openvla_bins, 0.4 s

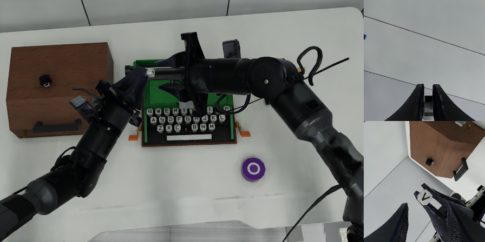R -31 -84 719, -75 -9 65, 14 94 30, 36. L -82 -87 750, 48 -84 25, -32 -44 -84, 8. Camera 946, 0 -37 -93

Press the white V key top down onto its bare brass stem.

128 128 129 128 128 128 91 128 128 128 128 128 128 0
